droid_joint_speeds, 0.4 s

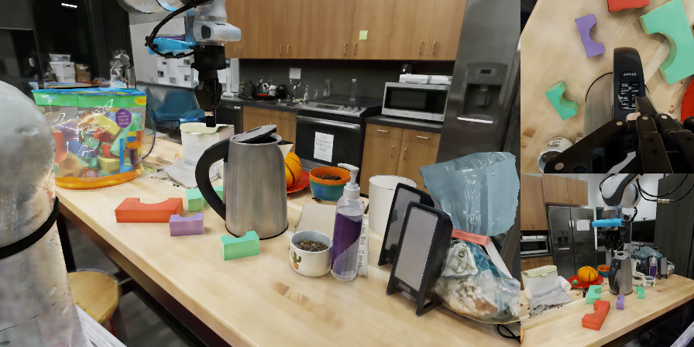R joints -9 -16 20 -135 7 121 71, 449 101 250, -1 1 -100, 90 43 -1, 0. Camera -92 -410 383, 77 54 -33, 57 -82 -1

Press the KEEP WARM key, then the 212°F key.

[0.04, 0.03, 0.07, -0.11, 0.02, 0.15, 0.08, 1.00]
